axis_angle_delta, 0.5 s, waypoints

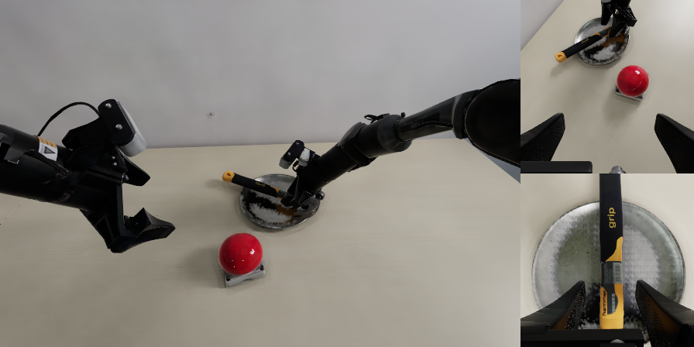R 424 -89 46, 28 50 -82, 87 -50 -1, 54. L 233 147 229, 43 -39 -81, -83 -53 -18, 98. Camera -13 -13 477, 77 0 -64, -2 -100 -3

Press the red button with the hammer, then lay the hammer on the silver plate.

right position: -1.4 -2.5 8.5; rotation: 0.15 -0.97 -0.18 0.4; gripper: 9.9
left position: 0.0 0.0 0.0; gripper: 10.0
